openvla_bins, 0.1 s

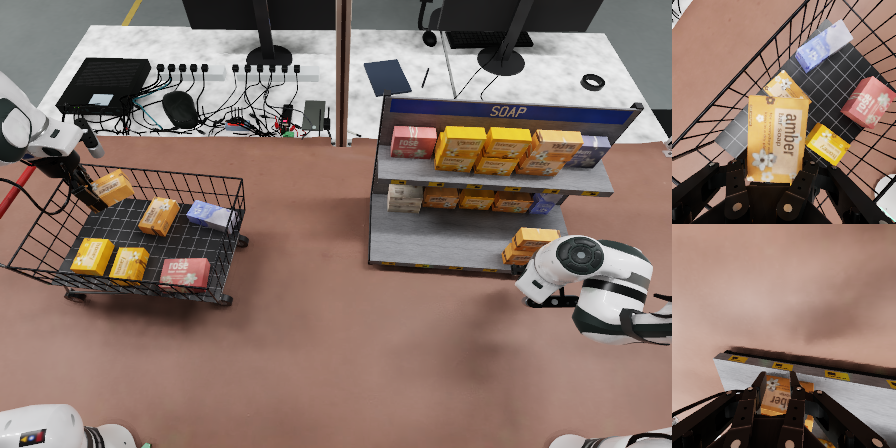R 517 127 1006, 23 22 95, -97 7 22, 35. L -565 -62 910, 12 54 83, 57 65 -50, 63. Camera 1011, 0 -54 -84

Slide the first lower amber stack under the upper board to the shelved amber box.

128 129 130 129 128 128 100 129 128 128 127 128 127 66
